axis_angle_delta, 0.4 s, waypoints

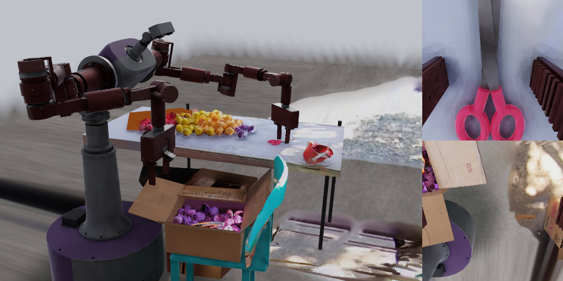R 381 -410 122, -1 -3 -100, -1 -100 3, 92. L 643 391 16, 0 -1 -100, 73 -68 0, 56. Camera 1006 -1613 738, -32 88 -34, 94 34 0

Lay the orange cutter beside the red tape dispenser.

right position: -0.1 0.3 0.0; rotation: -0.19 -0.01 0.98 0.1
left position: 0.0 0.1 2.1; rotation: 1.00 0.03 -0.09 0.3; gripper: 5.7
